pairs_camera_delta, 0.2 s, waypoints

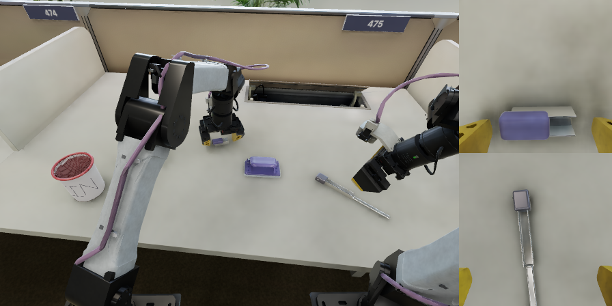R 325 41 547, -35 39 86, 74 -45 50, 94. L -26 -42 740, -5 58 81, 97 -18 19, 75. Camera 505, 0 -72 -70

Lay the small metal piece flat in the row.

R: position x=+0 y=+0 z=+0 rotation rx=+0.0 ry=+0.0 rz=+0.0 grip=+1 | L: position x=-3 y=+5 z=+7 rotation rx=+0.0 ry=+0.5 rz=+0.1 grip=+1
